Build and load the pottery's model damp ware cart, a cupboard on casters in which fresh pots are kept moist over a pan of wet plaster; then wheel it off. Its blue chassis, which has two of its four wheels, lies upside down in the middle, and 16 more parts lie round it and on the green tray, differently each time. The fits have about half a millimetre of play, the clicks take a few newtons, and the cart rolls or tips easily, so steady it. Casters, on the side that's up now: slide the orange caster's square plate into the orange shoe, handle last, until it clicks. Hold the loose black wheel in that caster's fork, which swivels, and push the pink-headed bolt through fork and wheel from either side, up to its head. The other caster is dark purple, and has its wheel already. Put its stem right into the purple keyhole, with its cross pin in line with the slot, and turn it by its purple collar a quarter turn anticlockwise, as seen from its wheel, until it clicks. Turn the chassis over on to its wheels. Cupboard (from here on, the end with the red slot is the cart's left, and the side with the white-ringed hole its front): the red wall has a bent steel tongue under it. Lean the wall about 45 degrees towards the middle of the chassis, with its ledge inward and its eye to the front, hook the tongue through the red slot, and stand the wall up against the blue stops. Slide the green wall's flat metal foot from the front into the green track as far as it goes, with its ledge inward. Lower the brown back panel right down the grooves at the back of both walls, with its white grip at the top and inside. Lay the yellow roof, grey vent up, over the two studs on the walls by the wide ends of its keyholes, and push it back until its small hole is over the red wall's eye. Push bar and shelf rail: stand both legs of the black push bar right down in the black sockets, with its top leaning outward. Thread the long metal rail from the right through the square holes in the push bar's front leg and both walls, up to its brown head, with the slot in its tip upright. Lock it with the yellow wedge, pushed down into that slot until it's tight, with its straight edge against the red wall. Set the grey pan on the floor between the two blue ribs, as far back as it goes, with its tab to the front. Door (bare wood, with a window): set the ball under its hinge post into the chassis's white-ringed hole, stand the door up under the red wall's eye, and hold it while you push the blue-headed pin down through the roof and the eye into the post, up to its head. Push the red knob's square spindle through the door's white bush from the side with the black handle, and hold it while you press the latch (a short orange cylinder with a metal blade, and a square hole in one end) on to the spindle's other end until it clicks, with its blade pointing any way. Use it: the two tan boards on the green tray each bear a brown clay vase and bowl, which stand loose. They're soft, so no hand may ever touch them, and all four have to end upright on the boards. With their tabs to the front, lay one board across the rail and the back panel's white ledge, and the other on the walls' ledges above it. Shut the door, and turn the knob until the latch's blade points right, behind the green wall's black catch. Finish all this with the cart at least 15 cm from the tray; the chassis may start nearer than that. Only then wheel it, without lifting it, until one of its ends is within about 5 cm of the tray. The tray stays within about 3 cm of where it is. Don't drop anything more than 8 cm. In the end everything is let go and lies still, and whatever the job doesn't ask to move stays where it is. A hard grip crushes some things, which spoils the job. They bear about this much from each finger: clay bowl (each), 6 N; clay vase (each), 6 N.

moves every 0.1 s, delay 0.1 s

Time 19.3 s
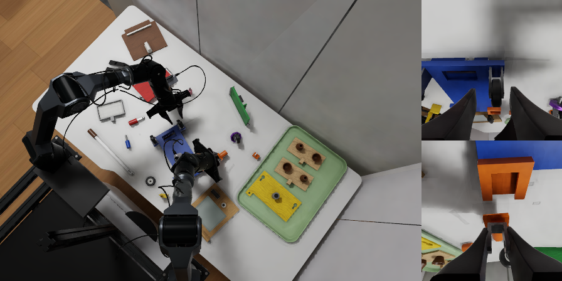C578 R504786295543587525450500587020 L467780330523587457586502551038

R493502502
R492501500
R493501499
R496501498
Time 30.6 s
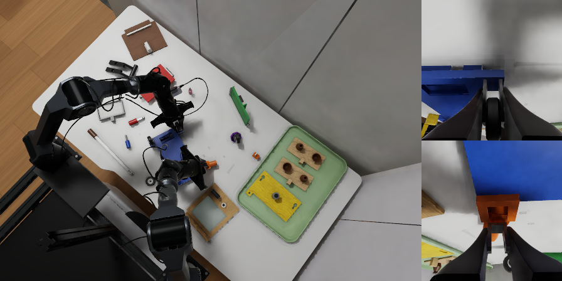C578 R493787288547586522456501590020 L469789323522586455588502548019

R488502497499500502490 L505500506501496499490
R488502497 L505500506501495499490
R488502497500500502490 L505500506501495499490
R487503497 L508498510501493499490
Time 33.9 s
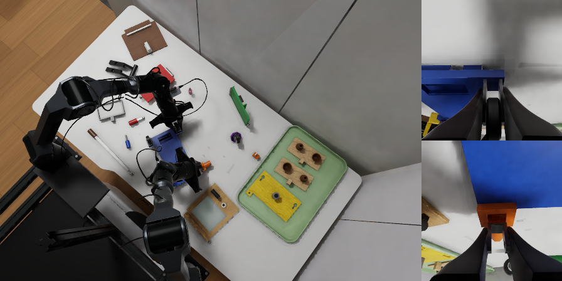C578 R488787286545587521457500590020 L468789322521586454588504548019

R501501501 L504500503
R501501501 L504500503
L504500503
L504500503
L504500503
L504500503
L504500503
R498501500 L504500503
R496501499 L504500503
R495501498 L504500503
R494501498 L504500503
R492501497 L504500503
R491501496 L504500503
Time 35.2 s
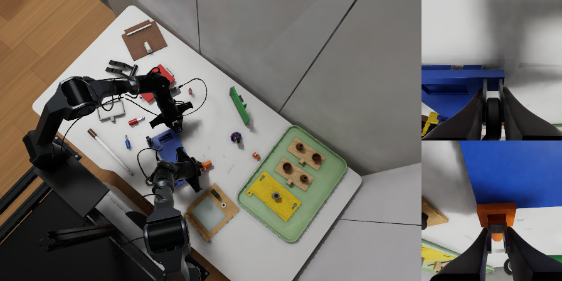C578 R489787287545587521457500590020 L468789322521586454587504549019

R490502496 L506498506501497498490
R489503496 L508496509501496497490
R488503496500499501490 L510494512502494497490
R487504495 L512492513502493496490
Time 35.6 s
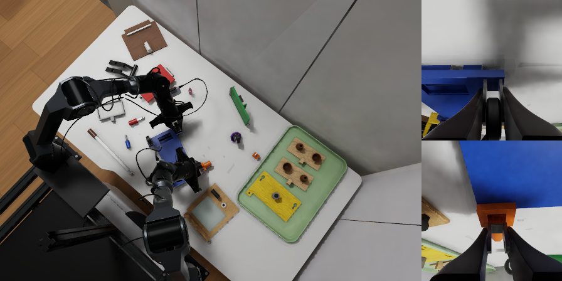C578 R488787286546586521458500591020 L468789322521586454588504548019

R486505495499498502490 L514491516502491496490
R485505495499497503490 L516489518502490495490
R485505495499497503490 L516488519502489495490
R483506494499497503490 L518486522502488494490
R482507494499497503490 L520484524502487493490
R480507493499497503490 L522482527502486493490
R479508493498496504490 L523480529503484492490
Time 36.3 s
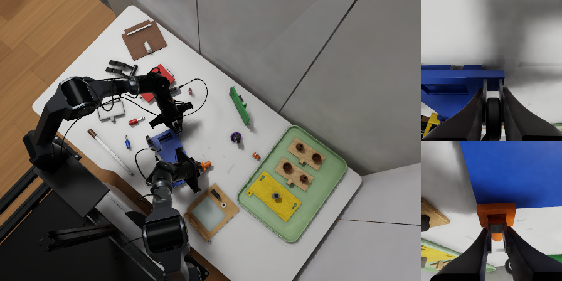C578 R488787286546586521459500591020 L468789322521586454588503547019

R478508492498496504490 L525478532503483491490
R477509492498496504490 L527476534503482491490
R477509492498496504490 L527476535503481490490
R478509492498496504490 L527476534503481491490
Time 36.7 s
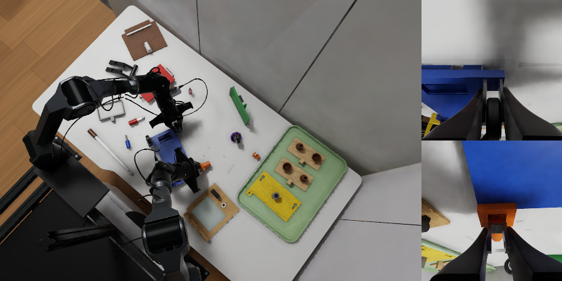C578 R487787286546586521458500591020 L468789323521586454588503547020

R480509492498497504490 L527476533503482491490
R482508492498497504490 L525478530502483492490
R484508493499498504490 L523480527502484492490
R485507494499498504490 L521482524502486493490
R486507494499498503490 L520484521502487494490
R488506494499498503490 L518486519502488495490
R489506495499498503490 L516488516501489495490
R490505495499498503490 L515489513501490496490
R490505495499498503490 L515489513501491496490
R492505496 L513491511501492497490
R493504496499499502490 L510493508501493498490
R495503497 L508494506500494498490
R495503497 L507496504500495499490
R496503497500499502490 L505497502500496499490
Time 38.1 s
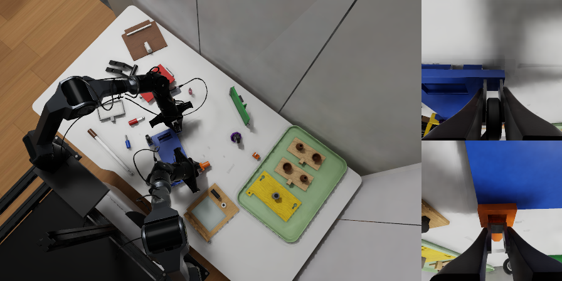C578 R487787286546586522457500591020 L468789323521586454588503547020

R497502498 L504498500500497500490
R498502498500500501490 L502500499500498500490
R499501498 L501501498500499501490
R499501498
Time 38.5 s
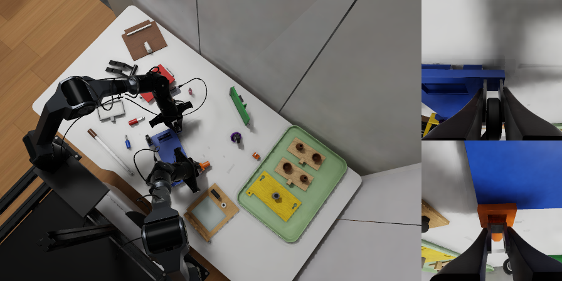C578 R487787286546586522457500590020 L468789323521586454588504548020

R499501498
R499501498
R499501498
R498501498
R498501498
R498501498
R499501498
R498501498
R500501499500500500514
R501501500500500500511
R501501500500499500509
R503499499 L500500498
R505498497 L498500498500504499490
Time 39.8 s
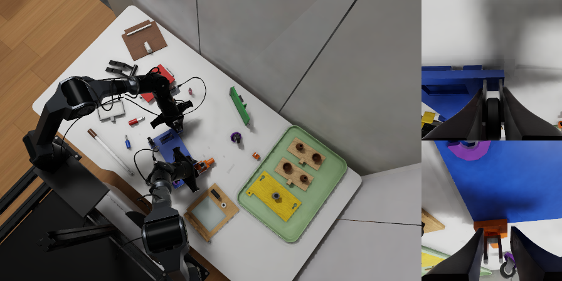C578 R486788287543587523456498590030 L469789323523587455585504552019

R505498497 L497500498500504499490
R506498497 L498500498500504500490
R505498497 L498500498500504500490
R505498497 L497500498500504500490
R506498497 L498500498500504499490
R506498497 L498500498500504499490
R506498497 L497500498500504500490
R506498497 L497500498500504500490
R506498497 L497500498500504500490
R505498497 L498500498500504500490
R504498498 L498500498500504500490
R503498498 L498500498500503500490
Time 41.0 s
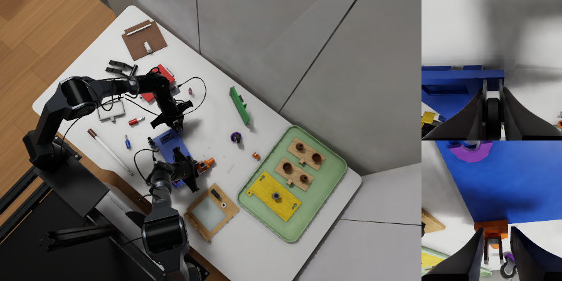C578 R486788287544587523456498590030 L469789323523587455585504552019

R503498499 L498500498500503500490
R502498500 L498500498500503500490
R502498500 L497500498500503500490
R502498500 L497500498500503500490
R502498500 L497500498500503500490
R501498500 L497500498500503500490
R501498500 L497500498500503500490
R501498501 L497500498500503500490
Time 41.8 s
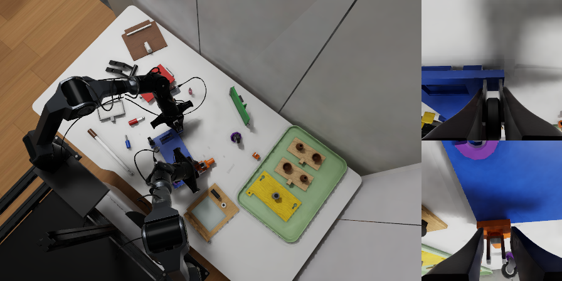C578 R486788286544587522456499590030 L469789323523587455585504552019

R501498501 L498500498
R501498501 L498500499
R501498501 L498500499
R501498501 L498501499
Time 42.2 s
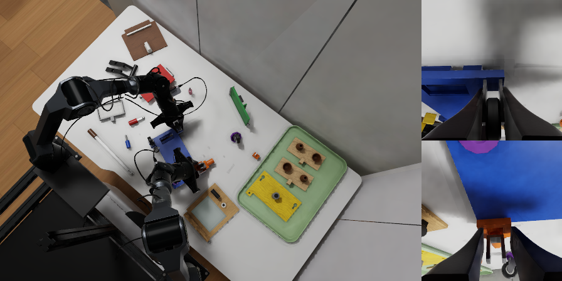C578 R486788286544587522456500590030 L469789323523587455586503551019

L498501499
L498501499
L498500499
R496492500 L498500499
R493484498 L498500499
R492480496501504501500 L498500499
R491480495501508503500 L498500499
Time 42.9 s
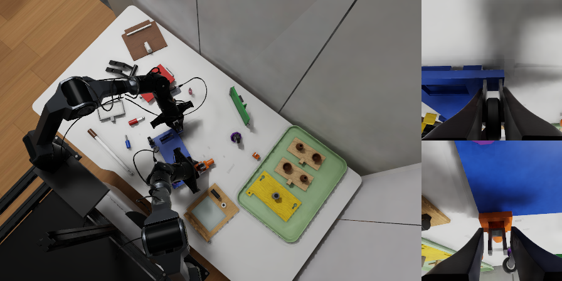C578 R487786286546586522457500590030 L469789323523587455586503550019

R494486496502514505540
R498490496503517507540
R500494496503520509540
R502496497504523510530
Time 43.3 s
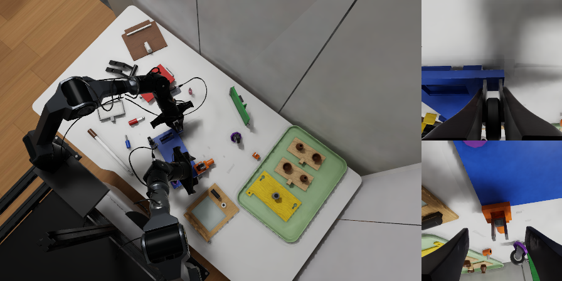C578 R485781284545588518469497595070 L469789323523587455586503550019

R503497498504524510518
R502497498504525510506
R502498499504524510500
R502498500504524510500
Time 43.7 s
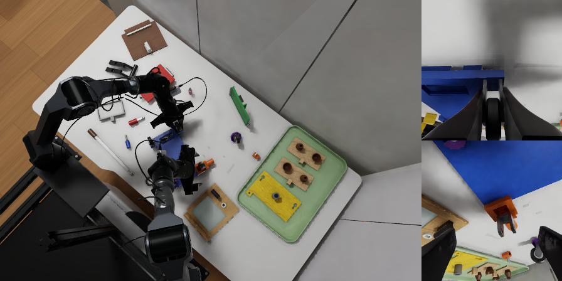C578 R487780283540591510494492599094 L469789323523587455586503550019

R502499500504524510500
R501499501504525510500
R500499501504525510500
R500500502504525510500
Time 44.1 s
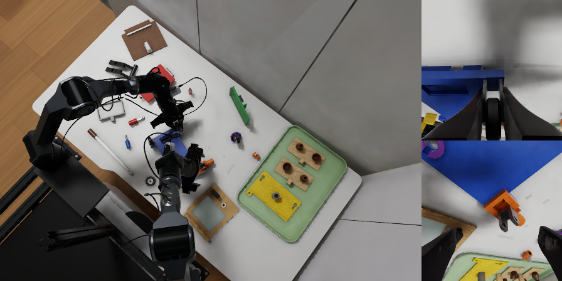C578 R488779283533594504521489597094 L469789323523587455586503550019

R500500503503524510500
R500500503503524510500
R499500504503524511500
R499501504503524511500
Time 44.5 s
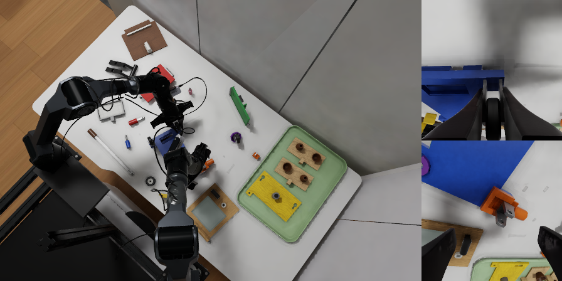C578 R489778284525597500546488588094 L469789323523587455586503550019

R498501505503524511500
R498501506502524511500
R498500507502524511500
R498500508502524511500
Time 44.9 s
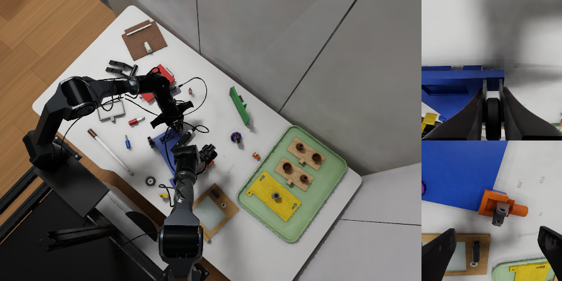C578 R490778285515599498568491573094 L469789323523587455586503550019

R498501508502521510500
R498502508502519509500
R497504507502516508500
R498506507502514507500
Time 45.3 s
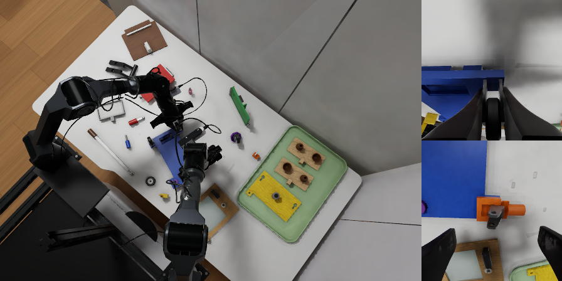C578 R490777287505600497583497556094 L469789323523587455587503550019

R497508506502509505500
R498509506502506503500
R497510506502503502500
R497509505
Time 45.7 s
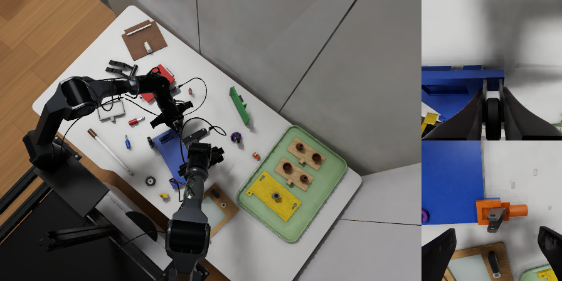C578 R490779287501600497587500549094 L469789323523587455587503550019

R497507504
R498505502
R498504502
R498504502
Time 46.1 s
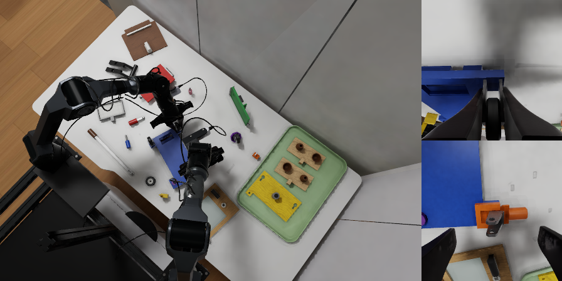C578 R490780288501600498587500549094 L469789323523587455587503550019

R497504502
R497504502
R497504503
R497504503
R497504503
R497504503
R497503503
R497504503
R498503502
R499503502
R498503501
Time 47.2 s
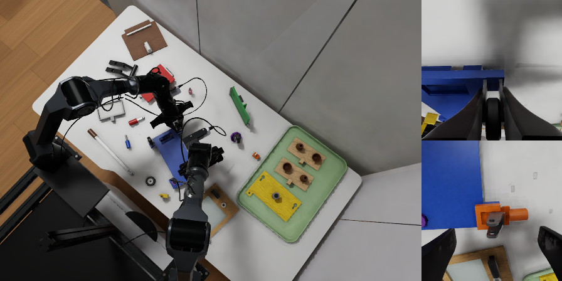C578 R490780288501600498588500548094 L469789323523587455587503550019

R498503501
R499503501
R499502501
R498502501
R498502501
R498502501
R499502501
R499502501
R499502501
R499502501
R499502501
R499502501
hold
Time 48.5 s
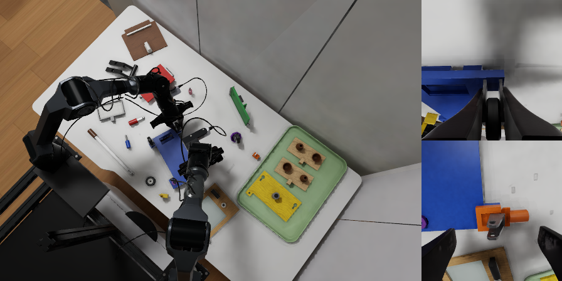C578 R490781288500600498588501548094 L469789323523587455587503550019

hold
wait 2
R503508501500499501500
R505515502501497502500
R505514502501497502500
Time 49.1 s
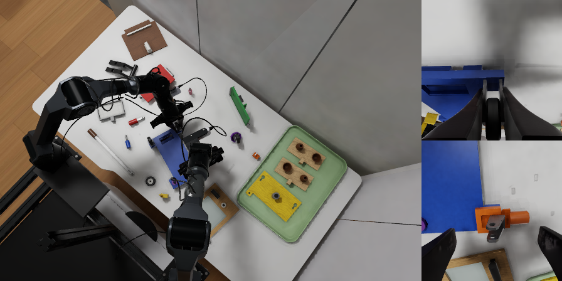C578 R490782288499600499588501547094 L469789323523587455587503550019

R504514502501497501500
R502512502
R501512502
R501511502501498501500
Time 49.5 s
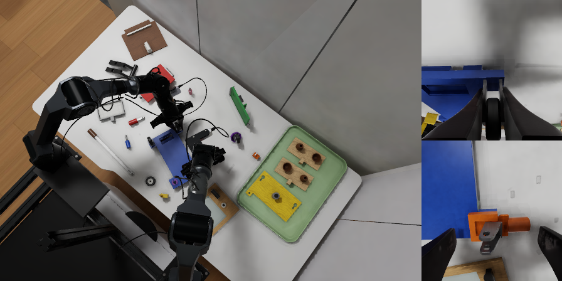C578 R491787289498600499587502549094 L469789323523587455587503550019

R501507501
R501506501
R500507500
R500508500
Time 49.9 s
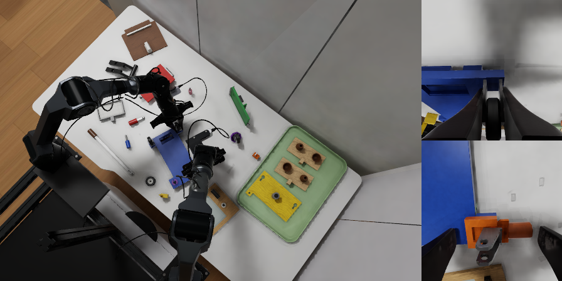C578 R491790289497600500587503549094 L469789323523587455587503550019

R500507500
R500504500500499500461
R501502501500499500461
R501501500500499499474
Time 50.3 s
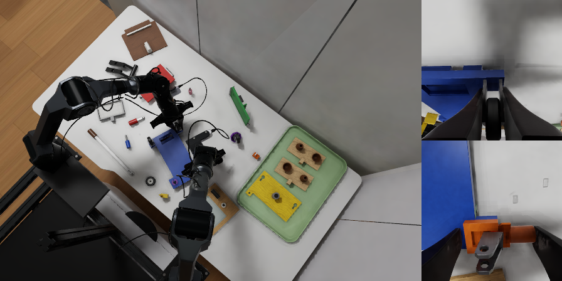C578 R491792289497600500587503549072 L469789323523587455586503550019

R502501501500499499493
R502501501500499499493
R502501501500499499493
R502501501
R502501501
R502501501
R502501501
R502501501
R502501501
R502501501
R502501501
R502501501500499499514 L500500500500500500514
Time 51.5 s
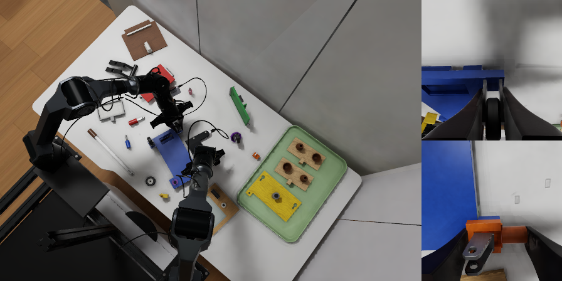C578 R490792289496600500587503549063 L469789323522587455586504550019

R502501501500499499514 L501500500500500500514
R501501501500499499509 L501500500500500500512
L502500501
L503500502
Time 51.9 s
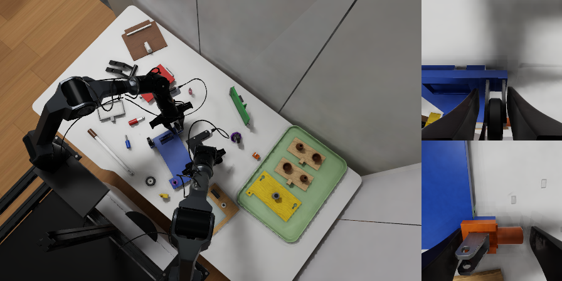C578 R491792289497600500587502550075 L468789322521586454587504549032

L503500502
L503500502
L503500502
L503500502
L504500503
L503500502
L503500502
L503500502
L503500502
L504500503
L503500502
L503500502
L503499502
L503499502
L503499502
L503500502
L503499502
L503499502
L503500502
L503499502
L503499502
L503500502
L503500502
L503499502
L503499502
L503499502
L503500502
R500492500 L501492507
R500483500 L499485512
R499470498 L496473517
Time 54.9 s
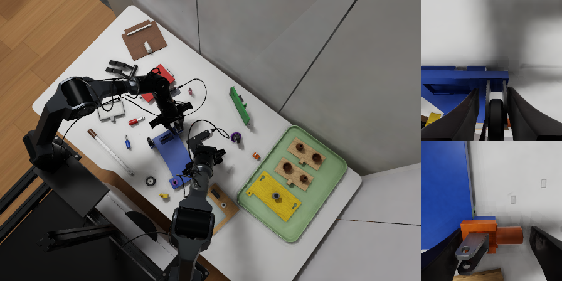C578 R491792289497600500587502549075 L468789322521586454587504549032

R499457497 L493462522
R496448486503500500500 L495454527507501498492
R494445474504500500500 L497452531512503497492
R494452467508502499500 L498466529518506498495
